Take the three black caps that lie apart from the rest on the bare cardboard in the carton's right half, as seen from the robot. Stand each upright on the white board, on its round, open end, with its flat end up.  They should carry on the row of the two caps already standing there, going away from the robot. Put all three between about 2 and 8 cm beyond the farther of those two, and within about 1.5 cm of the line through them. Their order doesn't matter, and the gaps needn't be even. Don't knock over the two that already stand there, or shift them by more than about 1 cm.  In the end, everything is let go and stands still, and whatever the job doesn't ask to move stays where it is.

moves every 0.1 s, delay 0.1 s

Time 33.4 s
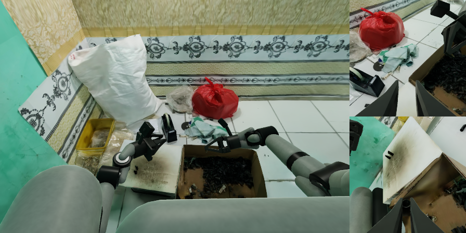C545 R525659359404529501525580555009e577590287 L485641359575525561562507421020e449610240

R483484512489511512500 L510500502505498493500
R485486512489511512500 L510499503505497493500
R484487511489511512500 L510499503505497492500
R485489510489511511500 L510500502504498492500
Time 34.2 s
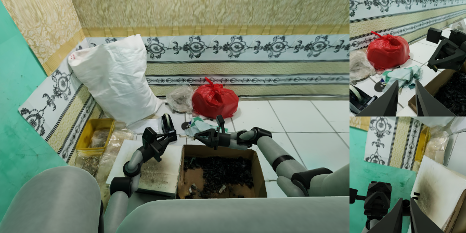C545 R514648369404505528510597520009e568596286 L491639361573501569568507427020e459612242

R485488510489511511500 L509499503506498492500
R485488509489512511500 L509498503506498492500
R485487509489512510500 L510498503505498493500
R486490506491508508500e482511491 L513497507503500496500
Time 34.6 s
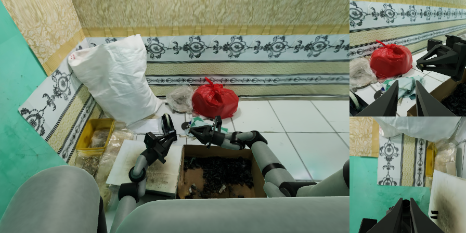C545 R509644374411499545500600502009e562601282 L493639361569489572572506431020e463613244

R490493504495505506500e489505496 L513499510
R495495503497503504500 L512499511
R498494504498503503500 L511500509
R496495503498502503500 L510501507
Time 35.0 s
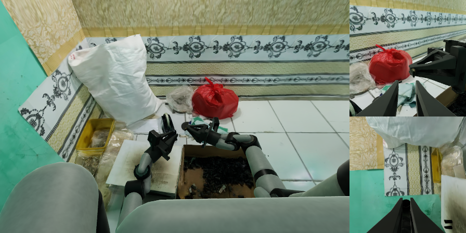C545 R507643375414498550495600495009e556603280 L496639365569488571572505431020e465613248

R497494503498502503500 L509501506
R498495503498503503500 L509500506
R498495502498503503500 L509500506
R497496501499501503500 L507500505
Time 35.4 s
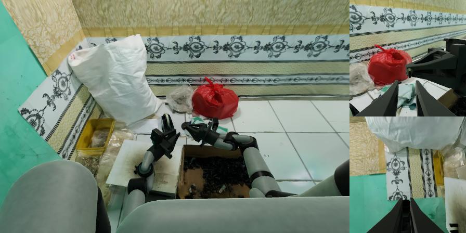C545 R506642376416497554492599492009e554604279 L498640367569488571572505431020e466613250

R498496501 L506500503
R500496501 L505499502
R500497501 L504500501
R500497501 L504500501
R500497501 L504500501
